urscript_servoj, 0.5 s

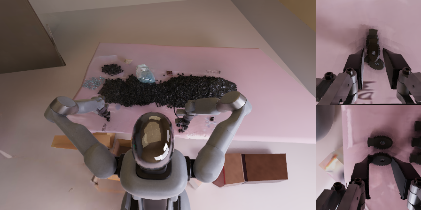R joints 43 59 -118 92 58 -23 -35, 421 -190 16, -9 10 -99, 100 0 -9, 29. L joints -48 -43 129 -82 -129 29 -7, 504 429 20, 18 -1 -98, -4 -100 0, 27. Camera -196 -27 1273, 56 3 -83, 5 -100 0
servoj([0.7532, 1.0298, -2.0558, 1.6038, 1.0105, -0.4056, -0.6127]) # right
rq_move(180) # right
servoj([-0.8460, -0.7472, 2.2536, -1.4249, -2.2428, 0.5029, -0.1149]) # left
rq_move(186) # left

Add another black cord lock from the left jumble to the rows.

servoj([0.7659, 1.0395, -2.0818, 1.6115, 1.0335, -0.3864, -0.5912]) # right
rq_move(141) # right
servoj([-0.8493, -0.7807, 2.2954, -1.4181, -2.2682, 0.4770, -0.0967]) # left
rq_move(233) # left
